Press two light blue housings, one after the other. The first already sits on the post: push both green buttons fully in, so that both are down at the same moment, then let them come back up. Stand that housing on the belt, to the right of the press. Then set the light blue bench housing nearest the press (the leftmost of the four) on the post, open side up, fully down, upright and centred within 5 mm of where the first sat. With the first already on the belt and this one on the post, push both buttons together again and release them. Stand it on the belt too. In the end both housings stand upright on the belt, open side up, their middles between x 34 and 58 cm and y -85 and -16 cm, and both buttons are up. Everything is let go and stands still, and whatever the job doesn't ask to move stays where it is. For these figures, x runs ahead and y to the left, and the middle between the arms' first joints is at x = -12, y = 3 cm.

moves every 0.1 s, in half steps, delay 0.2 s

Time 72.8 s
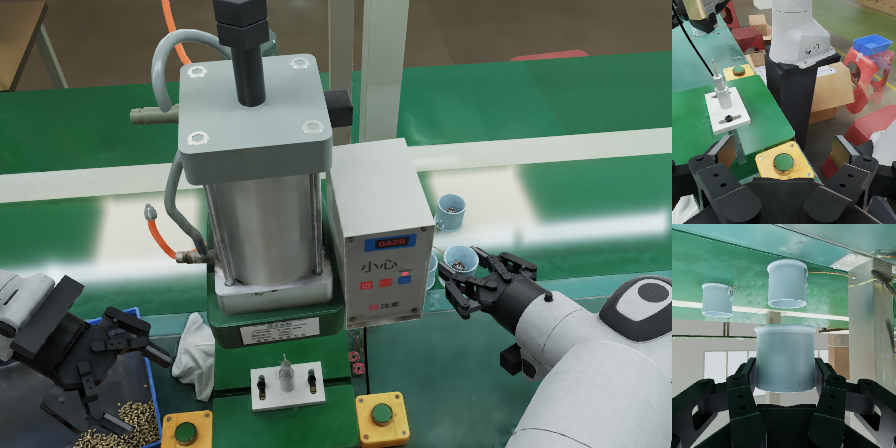C548 R546675393452530582414501449049e624618263 L446669332580553473468500405085e418540280

R548516591496522498490
R548516597496522496490
R549514601496522496490
R546512599496522498490
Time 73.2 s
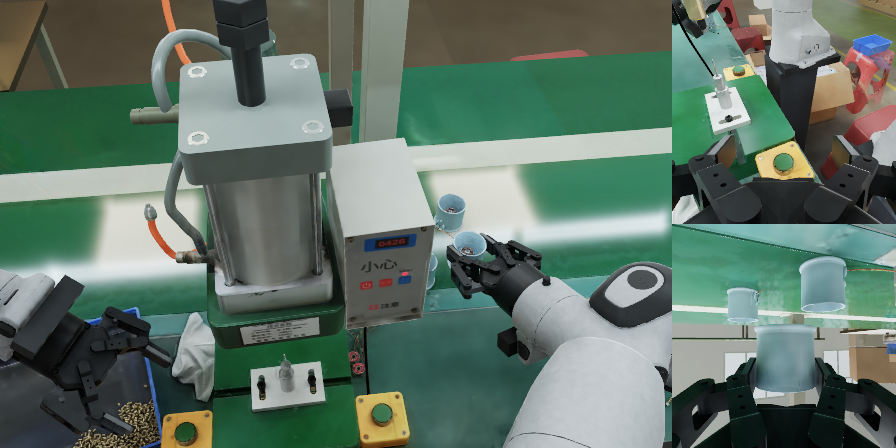C548 R552678403460530587409500458049e627615271 L446669332580553473468500405085e418540280

R544524597494522498490e507438610
R544536595496522498490e505446610
R533534570494516498490
R523542549496510498490
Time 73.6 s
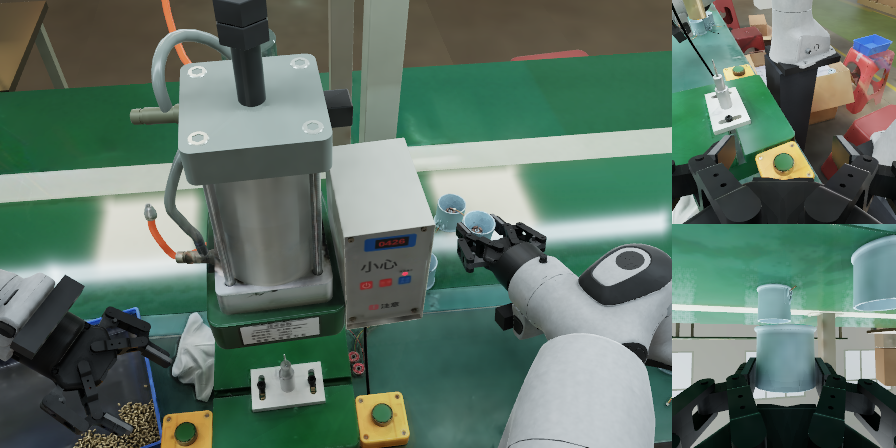C548 R557679415469529591405501467049e629613280 L446669332580553473468500405085e418540280

R516548533496506498490
R513552521e501500542
R511550517
R507538520
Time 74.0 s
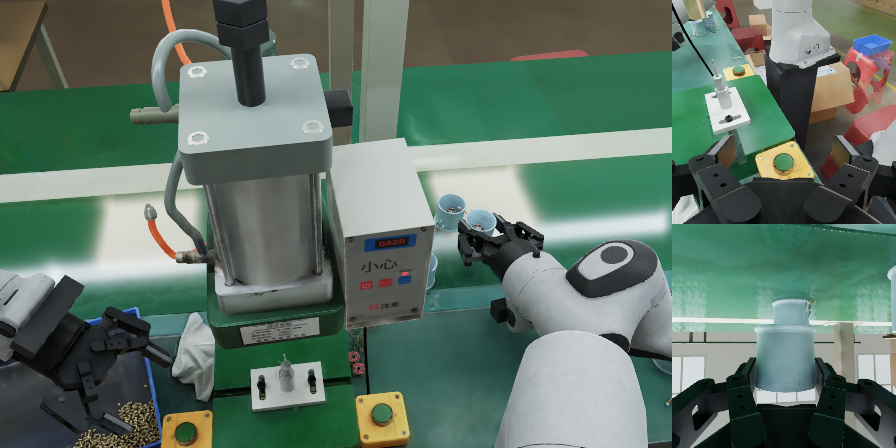C548 R561687422475531592404500474049e629611289 L446669332580553473468500405085e418540280

R504528524
R504518526
R502514526
R502510526
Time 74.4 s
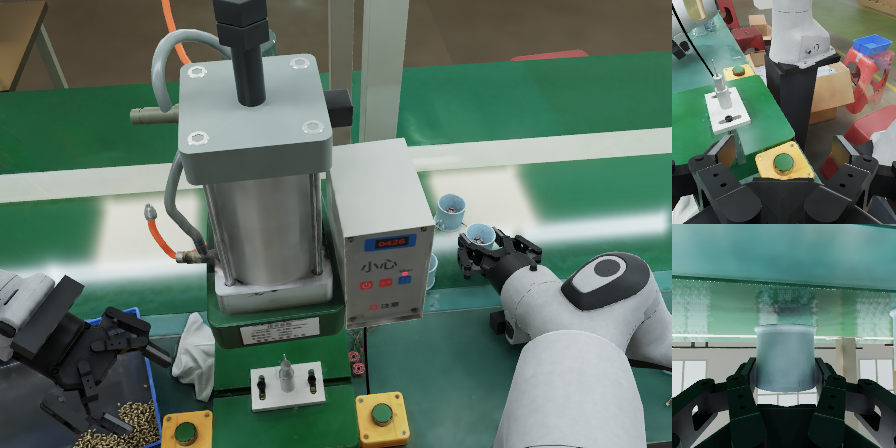C548 R561694421476533591403501474049e630613291 L446669332580553473468500405085e418540280

R504506524
R504504524
R504502524
R504502524
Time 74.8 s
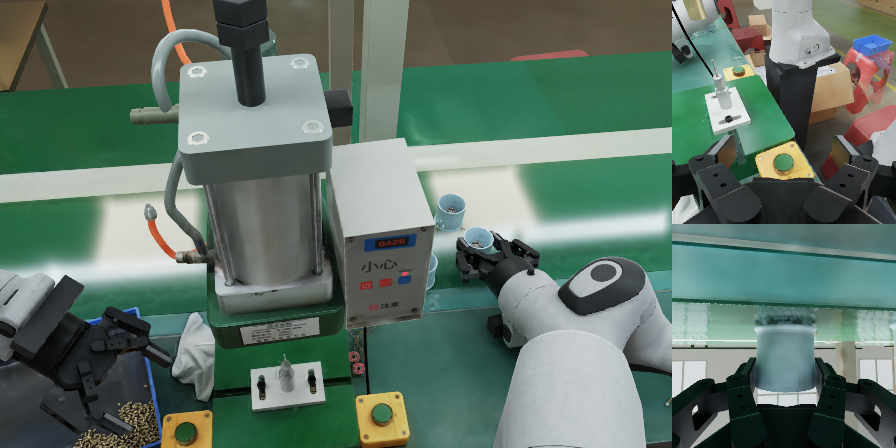C548 R561697421476533591403501474049e630616292 L446669332580553473468500405085e418540280

R504502524
R506502524
R506502524
R506502524504502502536
